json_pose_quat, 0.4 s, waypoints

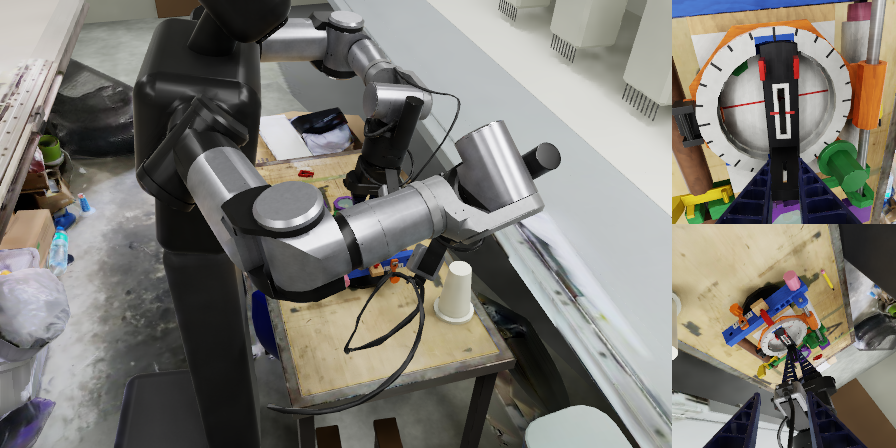R 319 -243 302, -23 57 -79, -88 23 42, 33. L 286 12 139, -23 -2 -97, -97 -12 23, 18. Camera 113 -981 905, 9 78 -62, 99 -12 0
{"right": {"position": [0.319, -0.243, 0.302], "rotation": [0.068, -0.534, 0.781, 0.317], "gripper": 0.033}, "left": {"position": [0.286, 0.012, 0.139], "rotation": [0.084, 0.744, -0.658, -0.078], "gripper": 0.018}}

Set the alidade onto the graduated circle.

{"right": {"gripper": 0.034}, "left": {"position": [0.283, 0.013, 0.135], "rotation": [0.019, 0.751, -0.659, -0.022], "gripper": 0.000}}
